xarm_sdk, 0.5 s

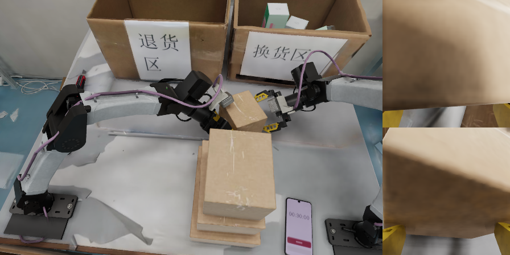R 335 -188 88, -18 88 -45, 82 39 43, 81. L 281 -70 89, -5 -77 -64, -77 -38 51, 81. Camera -115 -19 739, 51 7 -86, 9 -100 -3
right.set_servo_cartesian([335.3, -188.1, 88.5, 136.5, -51.8, 152.0])
right.set_gripper_position(732)
left.set_servo_cartesian([281.0, -69.8, 89.0, 141.2, -35.2, -39.1])
left.set_gripper_position(729)

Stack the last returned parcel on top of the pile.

right.set_servo_cartesian([302.3, -162.4, 172.7, 134.8, -55.7, 154.9])
right.set_gripper_position(733)
left.set_servo_cartesian([295.3, -76.1, 191.6, 135.0, -44.8, -34.1])
left.set_gripper_position(738)
